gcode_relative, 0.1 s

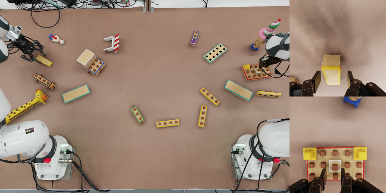R 458 -666 79, 2 1 -100, 14 -99 -1, 31. L 555 696 29, -23 -46 -86, 89 -46 1, 56. Camera -89 23 1038, 35 1 -94, 0 -100 -1

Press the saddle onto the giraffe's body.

T1 G91 G1 X0.0 Y0.0 Z0.0 A0.0 B0.0 C0.0 S30.3
T2 G91 G1 X-0.8 Y-0.9 Z-1.9 A0.0 B0.0 C0.0 S55.7
